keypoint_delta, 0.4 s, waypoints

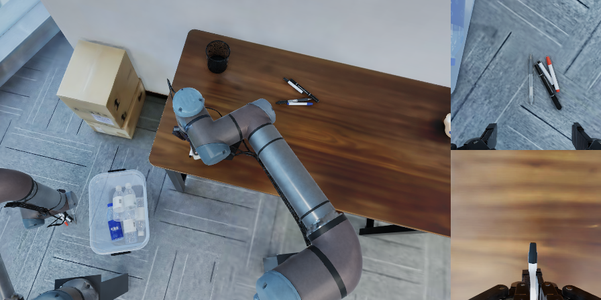R -55 1023 339, 0 100 -1, 98 0 -22, 9. L -780 1646 230, -1 100 4, -93 0 -37, 87. Camera 1854, 5 96 29, 100 -5 0

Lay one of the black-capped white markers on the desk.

R501500499508499499491499503 L480572506503499491502499494
